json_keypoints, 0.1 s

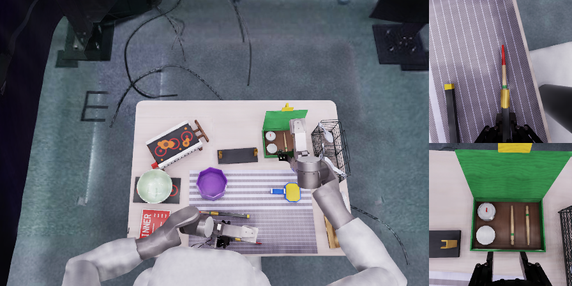R 481 -291 87, 53 4 -85, 6 -100 -1, 38. L 194 -83 21, -9 -41 -91, -98 20 1, 11. Camera 74 -17 1281, 35 -1 -94, -1 -100 1
{"right": {"points": [417.1, -295.5, 188.3, 478.9, -261.6, 87.0, 482.1, -319.6, 86.2]}, "left": {"points": [204.5, -33.9, 129.7, 178.8, -80.3, 21.0, 208.9, -86.3, 20.8]}}

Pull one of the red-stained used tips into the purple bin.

{"right": {"points": [414.3, -274.8, 203.0, 467.1, -228.8, 101.7, 476.6, -283.0, 97.1]}, "left": {"points": [215.7, -25.1, 161.0, 198.9, -75.3, 52.8, 218.3, -80.1, 53.9]}}
